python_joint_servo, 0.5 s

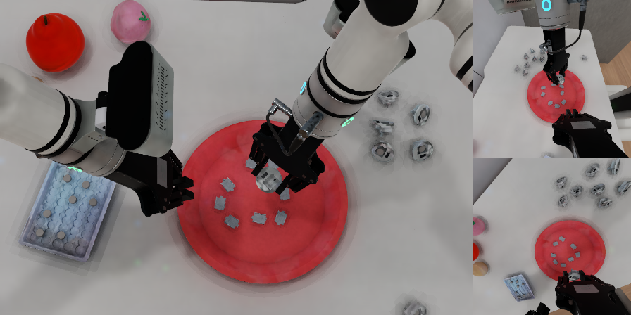R joints 73 110 -107 -45 66 87 74, 343 -3 120, -15 29 -95, -58 -80 -15, 31. L joints -48 -70 142 87 78 49 -128, 317 104 141, 2 -47 -88, -100 -7 2, 9. Camera 109 38 780, 36 1 -93, 2 -100 0
right.servo_j([1.266, 1.920, -1.859, -0.785, 1.152, 1.522, 1.289])
right.gripper.move(0.031)
left.servo_j([-0.846, -1.230, 2.478, 1.515, 1.358, 0.854, -2.232])
left.gripper.move(0.009)

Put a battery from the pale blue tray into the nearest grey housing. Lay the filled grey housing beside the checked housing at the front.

right.servo_j([1.172, 1.916, -1.752, -0.743, 1.256, 1.512, 1.328])
right.gripper.move(0.018)
left.servo_j([-0.856, -1.304, 2.400, 1.381, 1.239, 0.960, -1.942])
left.gripper.move(0.000)
